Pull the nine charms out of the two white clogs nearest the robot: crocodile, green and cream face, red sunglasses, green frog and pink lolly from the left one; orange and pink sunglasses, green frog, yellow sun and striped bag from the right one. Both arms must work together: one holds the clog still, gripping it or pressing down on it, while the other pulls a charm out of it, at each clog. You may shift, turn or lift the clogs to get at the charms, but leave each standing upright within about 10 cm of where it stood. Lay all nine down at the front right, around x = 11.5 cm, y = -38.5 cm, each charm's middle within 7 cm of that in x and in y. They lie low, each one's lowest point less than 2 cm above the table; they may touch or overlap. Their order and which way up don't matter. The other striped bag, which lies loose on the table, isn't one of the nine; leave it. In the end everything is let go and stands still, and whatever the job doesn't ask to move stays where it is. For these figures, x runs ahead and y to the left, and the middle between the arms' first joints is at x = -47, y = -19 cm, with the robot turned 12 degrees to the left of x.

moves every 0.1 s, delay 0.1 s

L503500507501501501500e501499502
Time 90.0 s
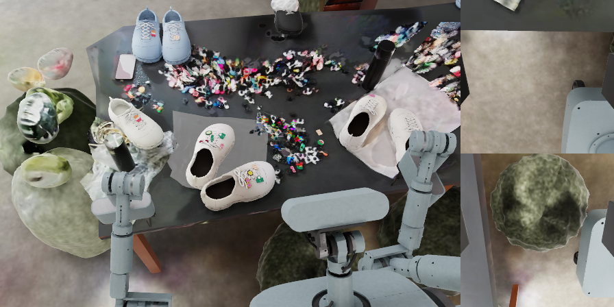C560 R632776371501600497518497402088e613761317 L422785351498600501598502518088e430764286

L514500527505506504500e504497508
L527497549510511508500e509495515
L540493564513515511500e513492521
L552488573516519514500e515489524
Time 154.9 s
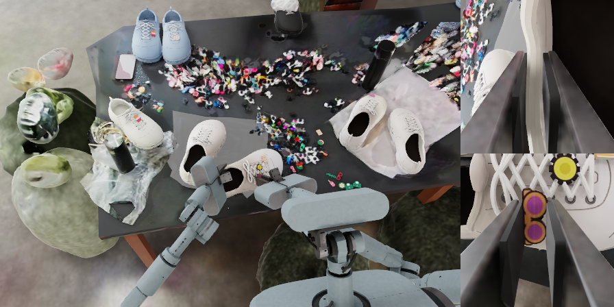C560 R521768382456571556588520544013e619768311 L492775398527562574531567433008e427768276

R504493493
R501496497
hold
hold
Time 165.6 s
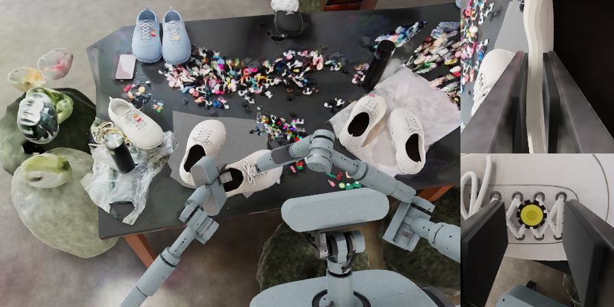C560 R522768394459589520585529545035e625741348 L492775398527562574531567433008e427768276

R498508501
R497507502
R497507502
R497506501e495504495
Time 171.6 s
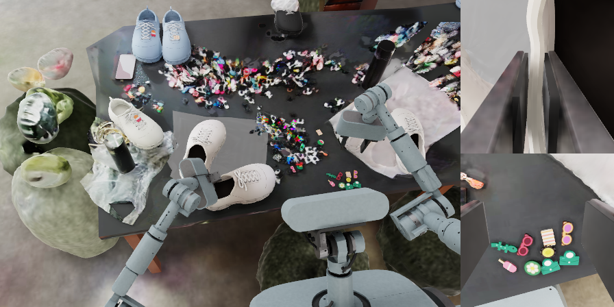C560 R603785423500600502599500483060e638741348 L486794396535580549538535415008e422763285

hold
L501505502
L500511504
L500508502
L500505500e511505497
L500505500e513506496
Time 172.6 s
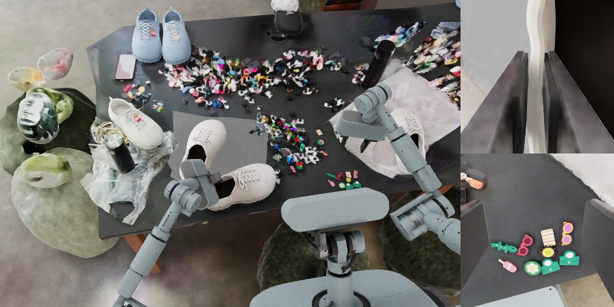C560 R603785423500600502599500483060e638741348 L486798398536579549539535415016e426765283

Le506502500
hold
hold
hold
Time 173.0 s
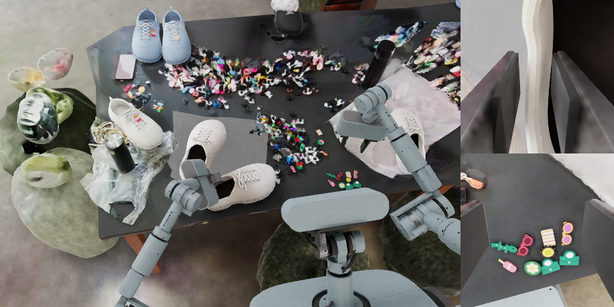C560 R603785423500600502599500483060e638741348 L487798398536580549538535415019e427765283

L498496497500500500509
L496492495500500500509
L496490494500500500512
L495490494500500500510
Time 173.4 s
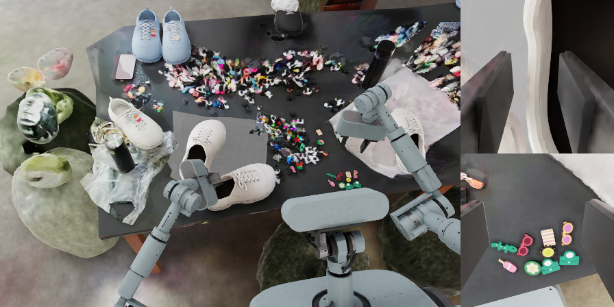C560 R603785423500600502599500483060e638741348 L486796396536580549538536415032e427765283

L495489494e506503496
L497488495500500500524e509504497
L500487496500500499524
L500487496500500500508
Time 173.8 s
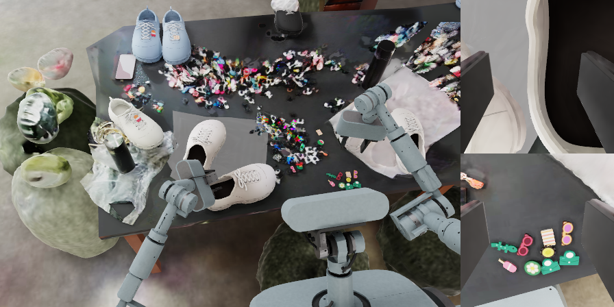C560 R603785423500600502599500483060e638741348 L484791393536580549538535414062e427766282

L499487497
L500486497
L500486497e509502502
L500486497e511502501
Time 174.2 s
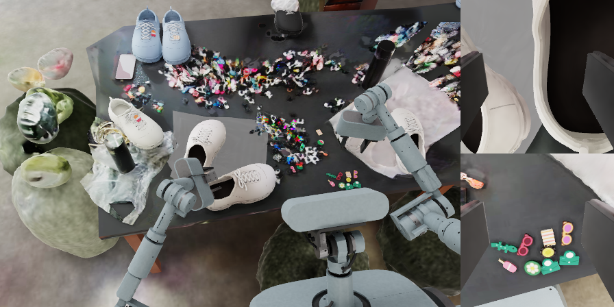C560 R603785423500600502599500483060e638741348 L484785392535580548538535414062e428765283

L501490498
L500497500
hold
hold
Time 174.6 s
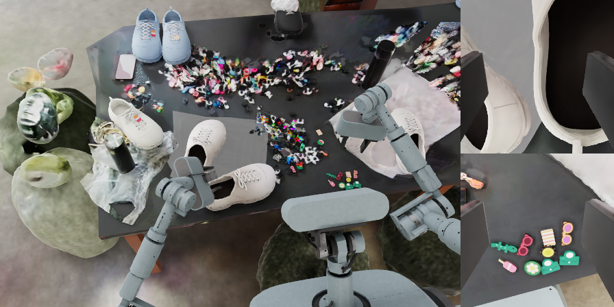C560 R603785423500600502599500483060e638741348 L484783391536580548538535414062e430766283

hold
hold
hold
hold
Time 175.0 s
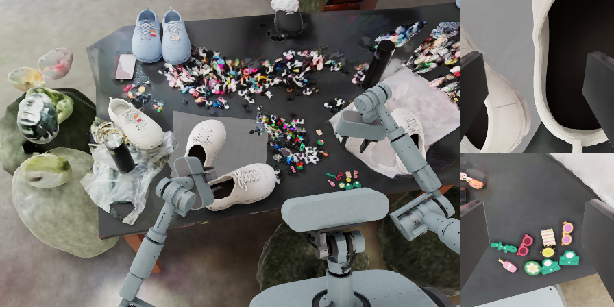C560 R603785423500600502599500483060e638741348 L484783391536580548538535414062e430766283

hold
hold
hold
hold
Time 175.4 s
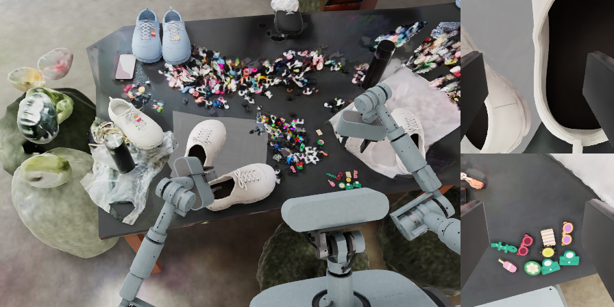C560 R603785423500600502599500483060e638741348 L484783391536580548538535414062e430766283

hold
hold
hold
hold
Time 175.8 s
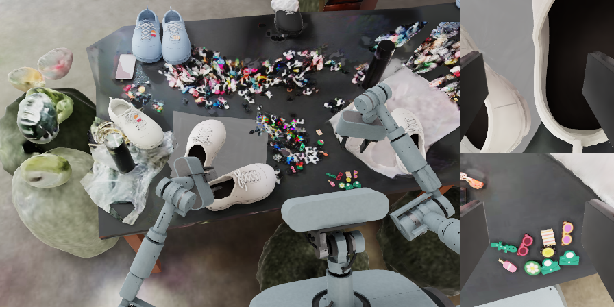C560 R603785423500600502599500483060e638741348 L484783391536580548538535414062e430766283

done
